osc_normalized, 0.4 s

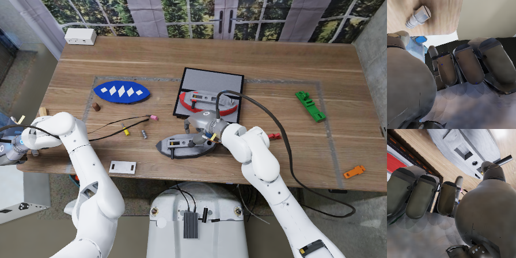R 436 13 104, -14 22 -96, -99 -11 12, 40, tips -70 -139 228, -69 -190 229, -31 -144 132, -12 -150 120, 3 -158 114. L 423 642 64, 20 16 -97, -62 79 0, 37, tips -70 141 222, -68 188 223, -29 146 128, -12 151 120, 5 160 111. Camera 121 -9 855, 42 1 -91, 0 -100 -2

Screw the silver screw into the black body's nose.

[0.000, 0.000, 0.000, 0.000, 0.000, 0.000, 0.12, 0.000, 0.000, 0.000, 0.000, 0.000, 0.000, 0.000, 0.000, 0.000, 0.000, 0.000, 0.000, 0.000, 0.000, 0.000, -0.037, -0.053, -0.215, -0.015, 0.011, -0.040, 0.30, 0.003, 0.006, -0.001, 0.000, 0.000, 0.000, 0.000, 0.000, 0.000, 0.000, 0.000, 0.000, 0.000, 0.000, 0.000]
